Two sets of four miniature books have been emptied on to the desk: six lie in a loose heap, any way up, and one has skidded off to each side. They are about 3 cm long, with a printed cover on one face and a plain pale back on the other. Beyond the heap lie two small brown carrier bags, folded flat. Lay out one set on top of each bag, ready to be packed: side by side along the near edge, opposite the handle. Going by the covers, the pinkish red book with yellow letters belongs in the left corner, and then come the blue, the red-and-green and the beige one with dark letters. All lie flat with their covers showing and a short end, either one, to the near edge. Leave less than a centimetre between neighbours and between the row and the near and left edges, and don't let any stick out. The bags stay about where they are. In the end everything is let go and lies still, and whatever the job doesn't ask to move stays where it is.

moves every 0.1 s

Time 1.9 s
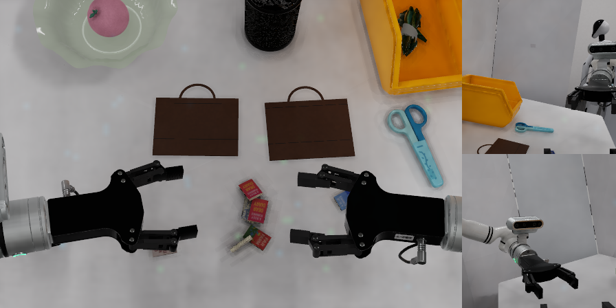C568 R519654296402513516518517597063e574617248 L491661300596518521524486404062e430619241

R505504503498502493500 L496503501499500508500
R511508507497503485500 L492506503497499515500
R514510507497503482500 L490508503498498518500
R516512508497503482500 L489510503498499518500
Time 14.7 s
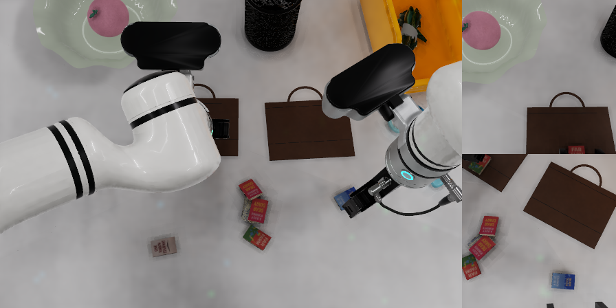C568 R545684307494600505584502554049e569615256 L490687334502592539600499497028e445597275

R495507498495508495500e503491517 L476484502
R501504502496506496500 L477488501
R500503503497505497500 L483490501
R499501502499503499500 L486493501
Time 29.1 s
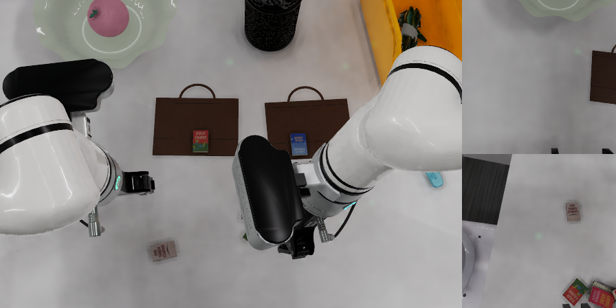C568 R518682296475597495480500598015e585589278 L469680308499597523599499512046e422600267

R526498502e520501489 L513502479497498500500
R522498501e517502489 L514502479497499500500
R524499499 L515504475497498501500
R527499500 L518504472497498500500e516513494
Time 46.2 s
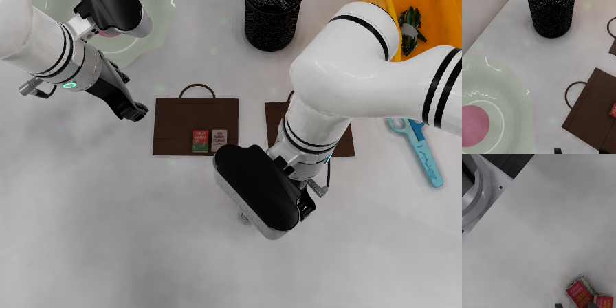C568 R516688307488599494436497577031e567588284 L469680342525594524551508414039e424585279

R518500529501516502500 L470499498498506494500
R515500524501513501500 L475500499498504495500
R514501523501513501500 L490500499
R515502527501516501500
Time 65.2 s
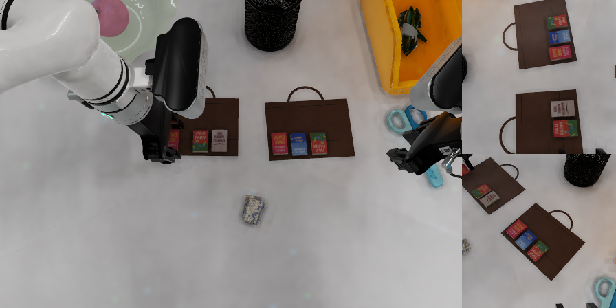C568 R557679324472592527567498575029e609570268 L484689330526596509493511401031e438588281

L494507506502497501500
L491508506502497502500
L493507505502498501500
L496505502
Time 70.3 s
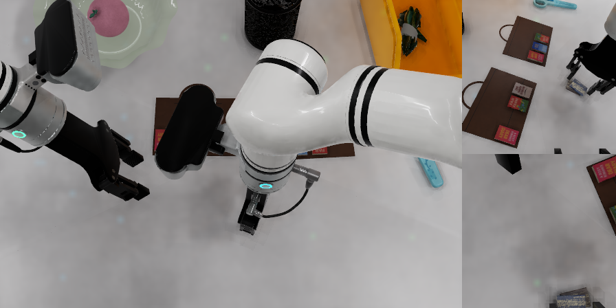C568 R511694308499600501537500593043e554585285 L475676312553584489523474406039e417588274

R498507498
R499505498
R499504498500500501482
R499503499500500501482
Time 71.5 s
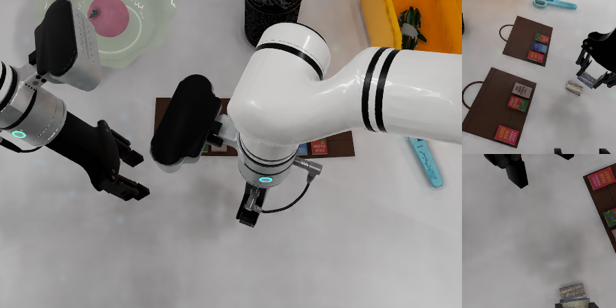C568 R510687307499600501537500593031e557580287 L475676312553584489523474406039e417588274

hold
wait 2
R499496499502500508500 L501493496494497496500
R498492498505499515500 L503485492487493491500
R503489500506500517500 L505479490485492490500
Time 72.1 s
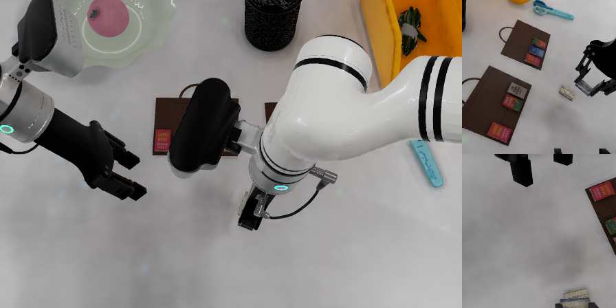C568 R509685306484599504536501593031e569580287 L475672311560578484526461412039e420588275

R503486501507500518500 L508475487485492490500
R503482499507500518500 L509474487485492489500
R503480497506501518500 L507475486485492489500
R502478497506501518500 L510474486485493490500
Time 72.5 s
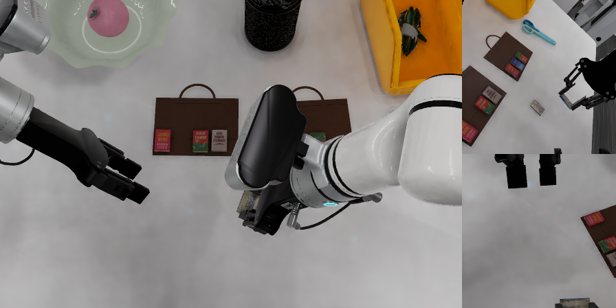C568 R508677304459590513534502594031e590580280 L477661305573564476529439426039e424587278

R502476497506500518500 L509474487485493490500
R501476497506500518500e540506466 L510474487485492489500
R501476497506501518500e535505465 L509475487484492489500
R501477494505502518500 L509476487484492489500
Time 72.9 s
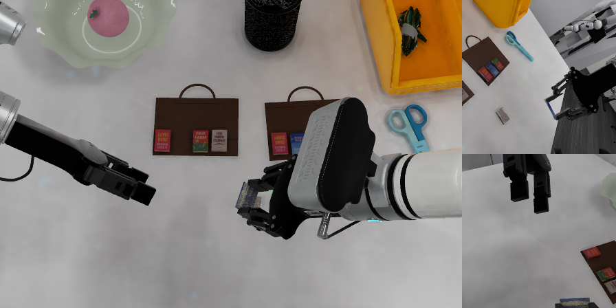C568 R507667302437575520532501595031e605582267 L481650300585546474527421445039e426588278

R501476495505501518500 L510477487485493489500
R502480496504501516500 L511478487485493489500
R503485503501504511500e514531455 L507487492491496494500
R500483494500503515500e507544440 L508487492491495494500e527495511
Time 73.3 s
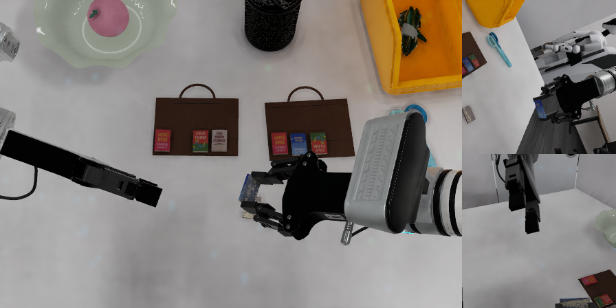C568 R508658302423559525530499595031e611586253 L484642297592531476520410462039e427590277

R498480490503500518500 L514481490488493492500e534495513
R498478490501502520500 L520478485484493490500
R496476490502502520500 L522482487485493490500
R496474492504501520500 L523486489485492490500
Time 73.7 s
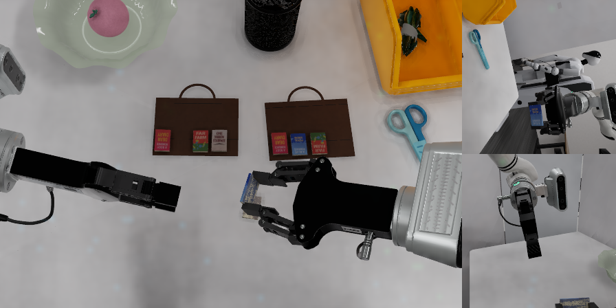C568 R507649299411536528530499595031e608601233 L491634292598513482510402484039e438590280

R497475493503500520500 L522490492485493489500
R497476494503500518500 L519495495486493490500e501509495
R497483497502500512500 L511499497491495494500e498503498
R498486497502500510500 L504502497496499499500
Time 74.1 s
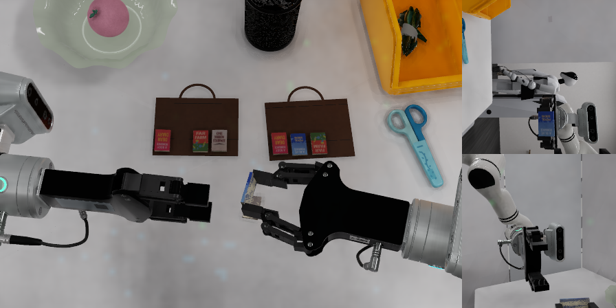C568 R507642296406517529529501596031e602608227 L498632291599499489499400500039e440592278

R499486498504500510500 L500502500
R498488497503500510500 L500502500
R498489498502500509500
R499493500501500505500
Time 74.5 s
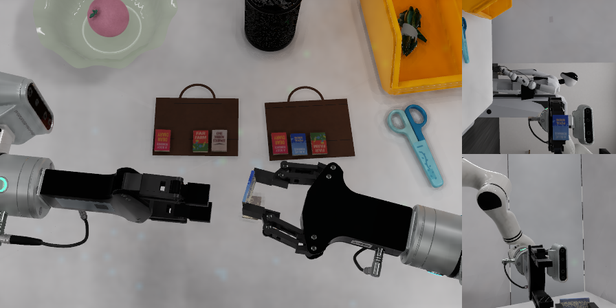C568 R507637295404502529529500596031e597611226 L498632291599499489499400500039e440592279

R499494500501500505500 Le493495502
R499493500502500506500 Le492494502
R499493499502500507500 L498501500
R499492499502500508500
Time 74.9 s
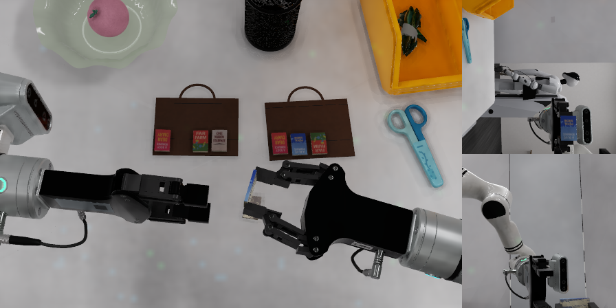C568 R507635295404494529529500596031e594613227 L497632291599500489500400500039e438591279

R498492499502500508500
R498493500502499505500
R499496501
R499498502 Le495497501
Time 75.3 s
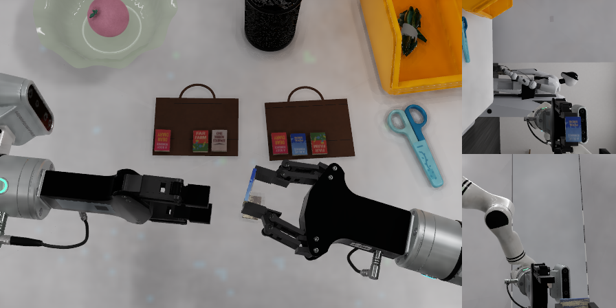C568 R507633294405488527528500596031e592614229 L498632290599499489499400501039e438591279

Le495497501
hold
hold
hold
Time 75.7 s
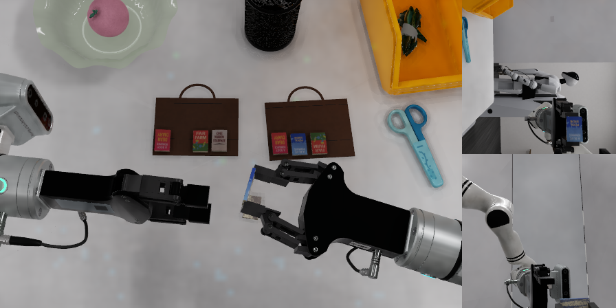C568 R506633295405488527528500596031e592614229 L497632290599500489500400500039e437590279

hold
hold
hold
hold
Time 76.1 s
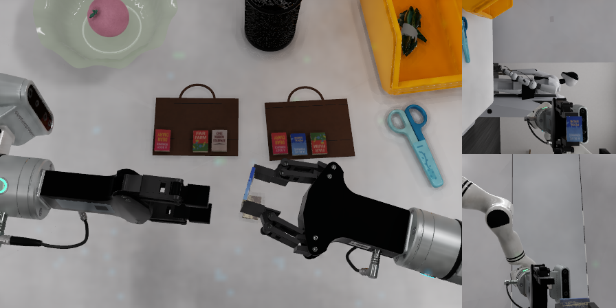C568 R506633295405488527528500596031e592614229 L498632290599500489500400500039e437590279

L507500507499495498500
L513500512499490496500
L515500512499490496500
L512500509499493497500
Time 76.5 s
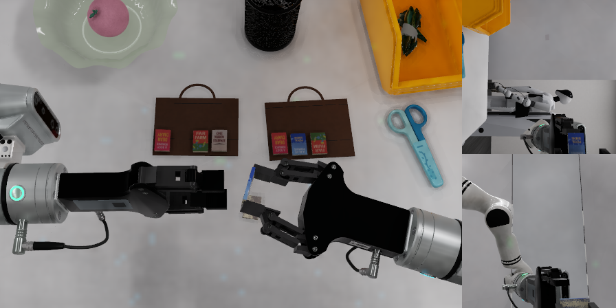C568 R506633295405488527528500596031e592614229 L502632295600495501495400501039e439591279

L511499505499495498500
L510499501499497499500e500495503
L509499500e497495503
L507500501500499500500
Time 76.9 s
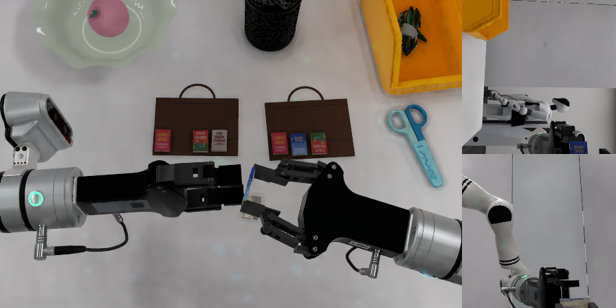C568 R506633295405488528528500596031e592614229 L505632296600494505494400502039e440590280

L505500501
L506499499500499499492
L507499499500499499492
L506499499500500500495
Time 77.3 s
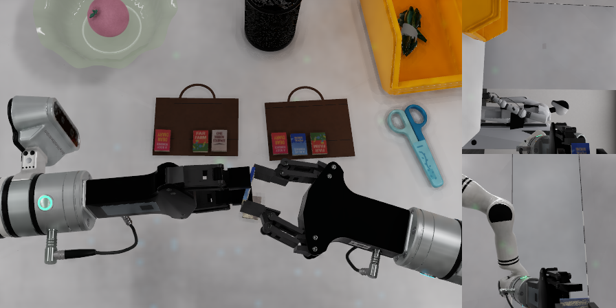C568 R506633295405488528528500596031e592614229 L507632295600493507493400502032e441589280

L503499500500500500481e496497501
L501500501500500500482e494498501
L499501500500500500488
L499500500500500500494
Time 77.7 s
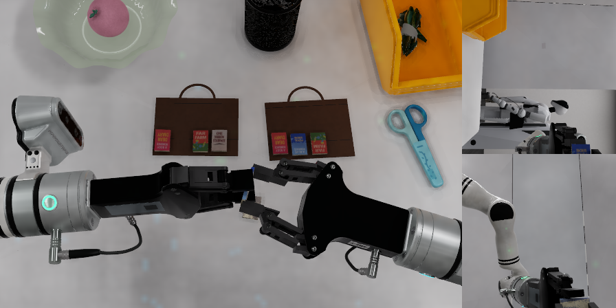C568 R506633295405488527528500596031e592614229 L508632295600493507493400502020e440589280

L499500501500500500494
L499500501500500500494
L499500500500500500504
hold
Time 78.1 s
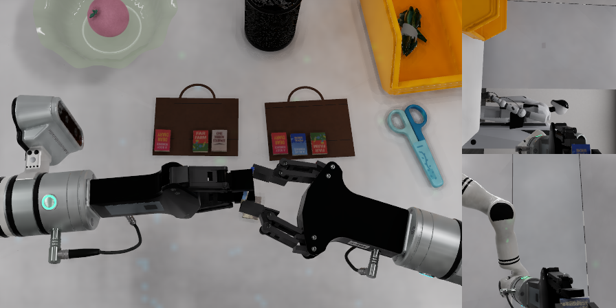C568 R506633295405488527528500596031e592614229 L508632295600493506493400502020e440589280

hold
hold
R501500500500500500514
R501500500500500500512
R500500499500500500508
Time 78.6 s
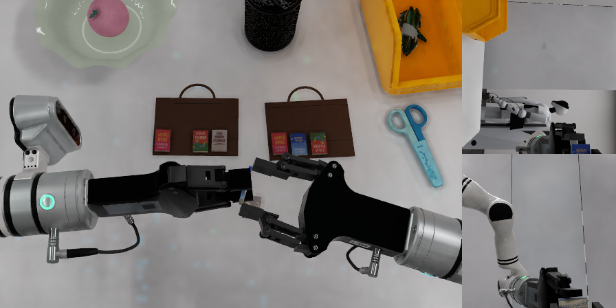C568 R507633295405488528528500596041e592614229 L508632295600493507493400502020e440589280

hold
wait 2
R506500497 L494500502
R513499496 L487501504
R524499494501507502500 L483507509501499508500
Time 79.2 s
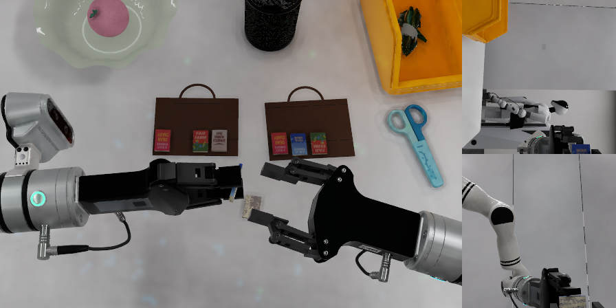C568 R510632294405487529529499596041e593614227 L504633296600495507495400502020e438588280

R529499492502513504500 L483512512502498516500
R532501487501514505500 L486516518504498519500
R533499487501513506500 L488520520504498518500
R524501491500509504500 L492515515502498512500e501482506
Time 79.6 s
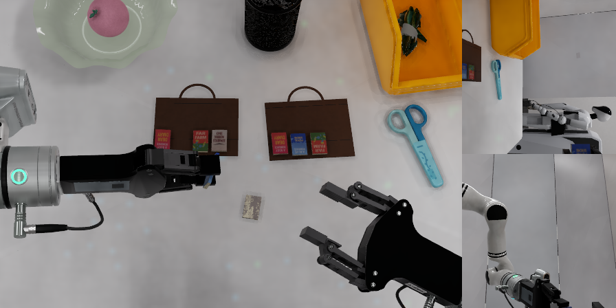C568 R522633289413481545545499589041e591613215 L499640302598518510519402499020e440578285

R521500492501510504500 L492517516502498513500e503482505
R525499490502513505500 L490523520503498517500
R516501493500509504500 L490526523504498519500
R504500499500503502500 L491526523503498519500
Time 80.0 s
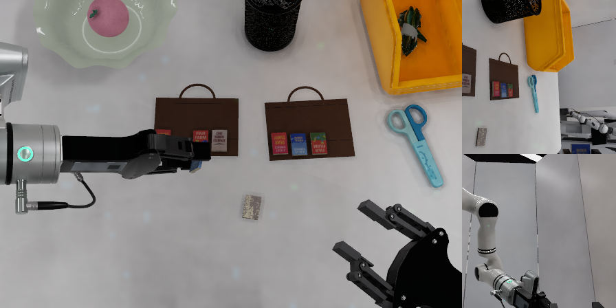C568 R529633286420476555556501583041e588613209 L495650310590541514542409496020e444571287

R500498501 L492527522503498520500
L493527521503497520500
L494528520503498519500
L494528520503498519500
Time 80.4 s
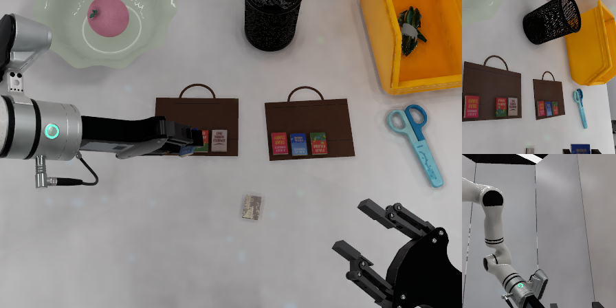C568 R529633286420475555556500583041e588613209 L491662319575564519566425495020e454565287

L494529519503498519500
L494529518503498519500
L495530517503498520500
L495530517503498520500
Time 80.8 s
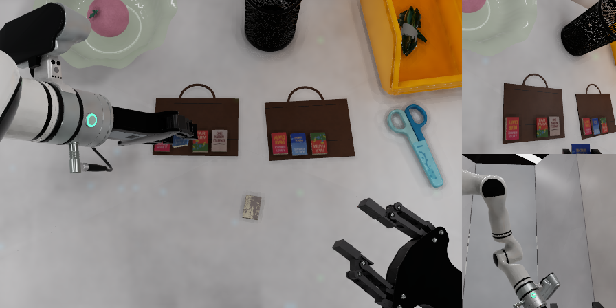C568 R529633286420475555557500582041e588613209 L488674326553581524584446495020e467564284

L496531516504499519500
L496529514503499518500
L499519507501499511500
L499516505502500512500e511501494
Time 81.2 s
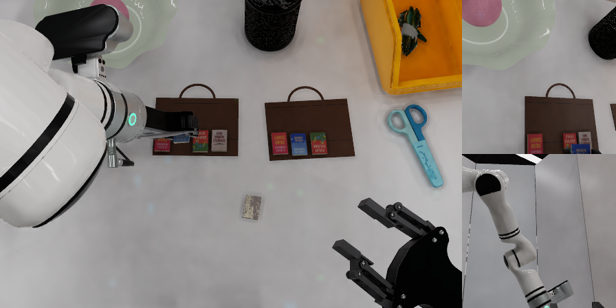C568 R529632286420475555557500582041e588613209 L487684331534590528594466496020e476568279

L496517506502499514500e512501493
L501513505502500512500
L499512503503500513500
L499511502503500514500e518508486
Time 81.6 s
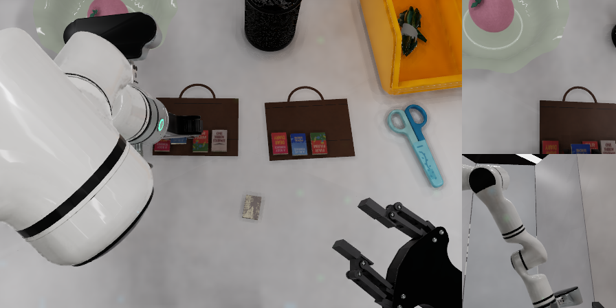C568 R529632286420475555557500582041e588613209 L486689333518593531598481499020e481570276

L500509501502501512500e514508488
L500507502501501510500
L500506501501501508500
L502508497501503506500e502505496
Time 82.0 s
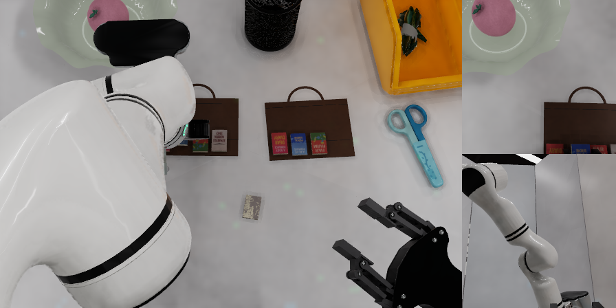C568 R529632286420475555557500582041e588613209 L486693334503594533600496500020e486574271

L500506499501501505500
L500504501
L500504502
L500504499
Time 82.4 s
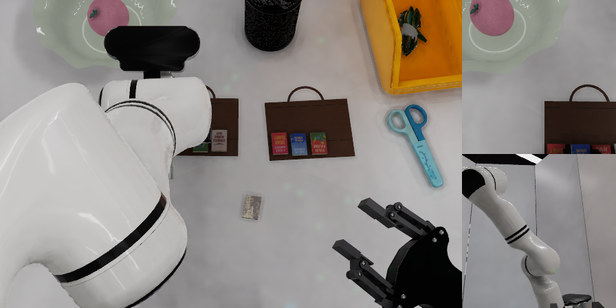C568 R529632286420475555557500582041e588613209 L485694334500594534600500499020e486575271

hold
hold
hold
L501500500500500500514
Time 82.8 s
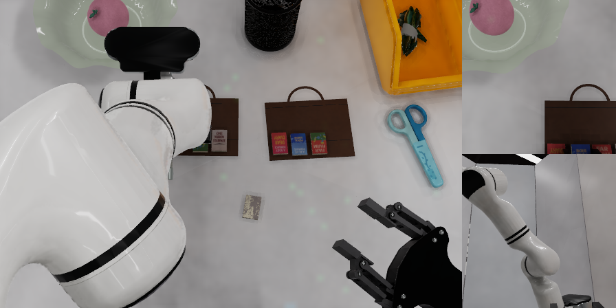C568 R530632286420475555557500582041e588613209 L485695334500594534600500499020e485575271

L500500500500500500508
hold
hold
L499493500
